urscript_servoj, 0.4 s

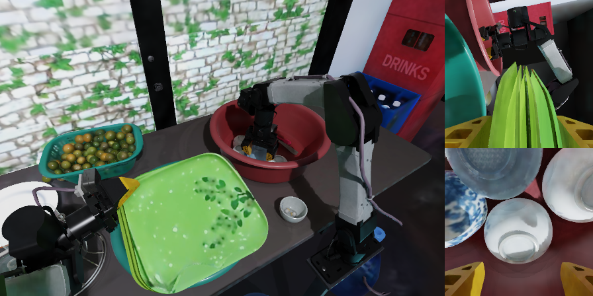R joints 5 113 90 -68 0 60, 371 -276 89, -1 0 -100, -82 -57 0, 58. L joints -5 85 26 71 73 -92, 283 128 237, 21 -98 5, -17 2 99, 47. Camera -87 117 651, 65 -36 -67, -48 -88 0
servoj([0.0848, 1.9785, 1.5784, -1.1797, 0.0051, 1.0506]) # right
rq_move(98) # right
servoj([-0.0788, 1.4894, 0.4612, 1.2350, 1.2722, -1.6120]) # left
rq_move(129) # left

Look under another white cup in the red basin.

servoj([0.1023, 1.9810, 1.5068, -1.1050, -0.0005, 1.0628]) # right
rq_move(97) # right
rq_move(250) # left
